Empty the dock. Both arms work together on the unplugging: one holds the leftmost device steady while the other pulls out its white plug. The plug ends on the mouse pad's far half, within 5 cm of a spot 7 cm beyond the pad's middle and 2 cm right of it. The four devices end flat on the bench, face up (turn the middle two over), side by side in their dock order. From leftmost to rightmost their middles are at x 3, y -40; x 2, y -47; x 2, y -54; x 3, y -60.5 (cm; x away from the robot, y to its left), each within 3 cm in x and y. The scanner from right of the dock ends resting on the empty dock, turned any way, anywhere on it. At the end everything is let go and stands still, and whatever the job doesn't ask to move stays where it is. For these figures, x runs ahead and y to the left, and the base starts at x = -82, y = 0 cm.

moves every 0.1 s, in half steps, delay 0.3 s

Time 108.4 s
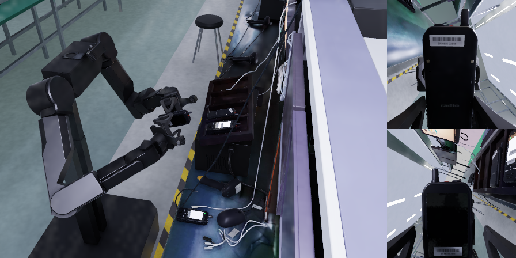C537 R482695524549486586535594496076e393719443 L476698530501493400466406506053e432741629

R504498501500502500460
R500498502500500498460
R500498502500500498460
R502500502500500500460
R500500502500500500460
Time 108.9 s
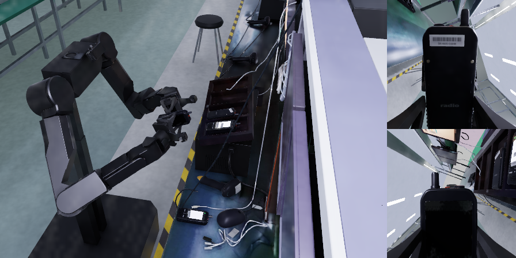C537 R483695527548486586534594496054e395722446 L476698530501493400466406506053e432741629

hold
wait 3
L500498500500500500520
L500498500500500500520
L500498500500500500519
R500496502
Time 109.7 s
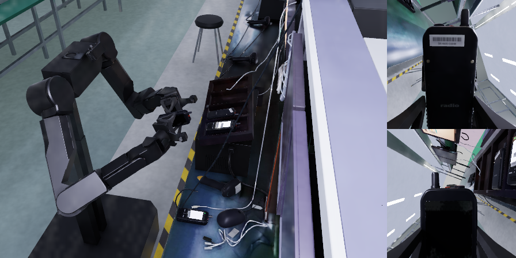C537 R483695527549486586535594495054e395722446 L476698530501493400466406506061e432741629

R500496502
R500496502
R500494500
R490500480 L500500522
R478504459 L501502547
R471522424493504503490e433494478 L510508573508496500500
R470532398485506505490e417486469 L521510590518492499500
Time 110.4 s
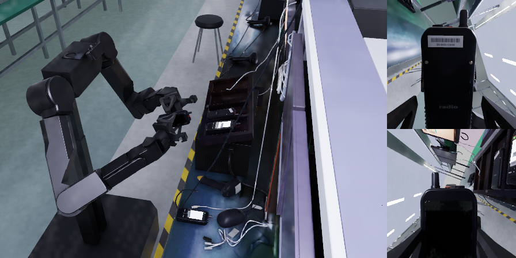C537 R482695527547485587535594497054e393722445 L476698530500493400467406507072e431740631

R493546398467512510490 L539504574535486491500
R516568405448516516490 L551504555549482489500
R529574405440516518490e491442453 L558490546554482484500
R531572415441512520490e507448464 L553490541556484485500
R531570419445512519490 L551498541557486489500
